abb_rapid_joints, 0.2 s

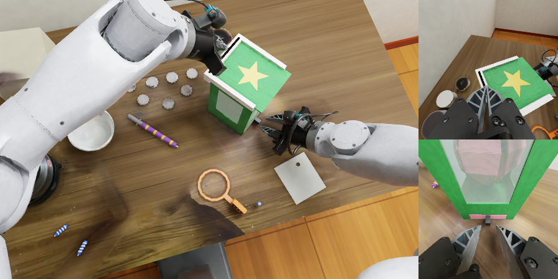R joints -25 -17 -37 -90 70 -18 5, 371 -291 29, 59 45 -67, 60 -80 -1, 27. L joints 16 -81 -9 -67 -54 44 -25, 495 -191 241, 18 -65 -74, -97 -26 -1, 0. Camera 142 -34 870, 26 -11 -96, -27 -96 4
T_ROB_R: MoveAbsJ [-25.1,-17.3,-36.7,-90.1,70.1,-18.2,5.0], vmax, fine, tool0;
T_ROB_R: g_MoveTo 26.9;
T_ROB_L: MoveAbsJ [16.2,-81.3,-8.6,-66.8,-54.1,43.7,-25.3], vmax, fine, tool0;
T_ROB_L: g_MoveTo 0.0;

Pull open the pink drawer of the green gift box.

T_ROB_R: MoveAbsJ [-25.5,-19.3,-36.4,-88.8,70.9,-18.1,5.0], vmax, fine, tool0;
T_ROB_R: g_MoveTo 25.3;
T_ROB_L: MoveAbsJ [16.5,-81.5,-8.1,-65.9,-53.8,43.0,-25.7], vmax, fine, tool0;
